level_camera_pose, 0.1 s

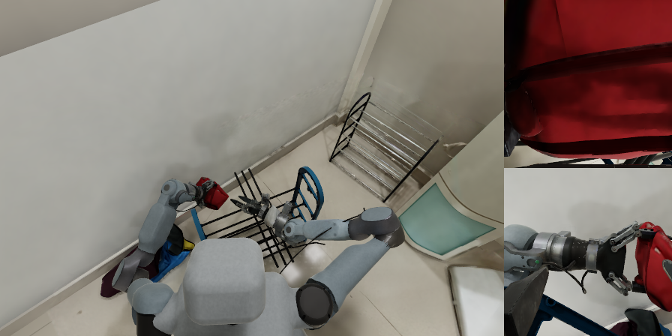R -76 1107 554, -87 0 50, 32 77 55, 92. L -192 1252 644, 43 83 37, 44 -55 71, 96. Camera 1591, 0 84 54, 100 0 0
R481777388413500550532577555092 L452813411543583537544445571096

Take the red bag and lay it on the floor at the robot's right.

R481777388413500550532577555093 L455798412543579543554439558090
